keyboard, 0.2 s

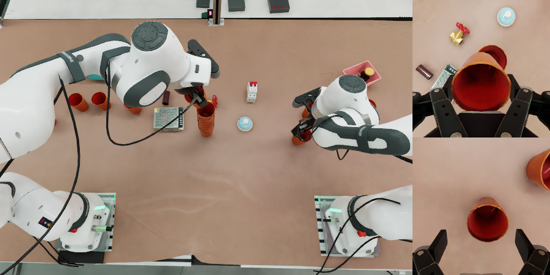R 388 945 350, -2 100 -1, 91 2 41, 88. L -43 717 391, 21 96 16, 60 1 -80, 69. Camera 1061, -1 95 32, 100 1 0

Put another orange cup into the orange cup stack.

R> d1 f7 L> d5 f12 x40
